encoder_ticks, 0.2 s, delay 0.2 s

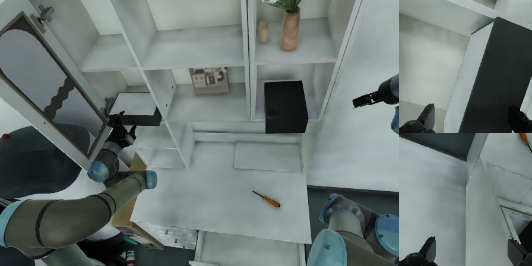R joints 45 -128 110 -95 -70 -41, 374 -500 679, 50 -1 -87, -1 100 -1, 87. L joints 77 -73 122 -220 -95 -106, 666 397 587, 93 -32 -16, -24 -23 -94, 88. Camera -129 45 1388, 61 5 -79, -16 -97 -18
2559,593,3299,962,1254,1584,87,2919,1216,3433,-458,964,846,88

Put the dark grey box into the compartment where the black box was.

2559,593,3299,962,1254,1584,87,2923,1321,3463,-683,956,1007,88
